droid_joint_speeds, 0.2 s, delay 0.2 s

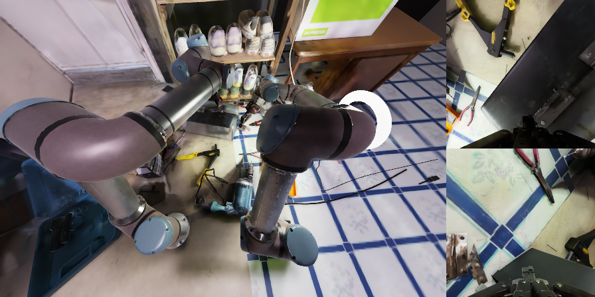R joints 84 -55 80 -91 -66 -62, 612 -77 103, -33 45 -83, -69 49 53, 0. L joints 66 -67 77 -100 -106 38, 621 55 251, -11 -26 -96, 87 45 -22, 0. Camera 77 -3 770, 47 5 -88, 5 -100 -3

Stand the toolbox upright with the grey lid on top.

[0.00, 0.00, 0.00, 0.00, 0.00, 0.00, 1.00, 0.33, 0.27, -0.40, 0.41, -0.18, 0.94, 1.00]
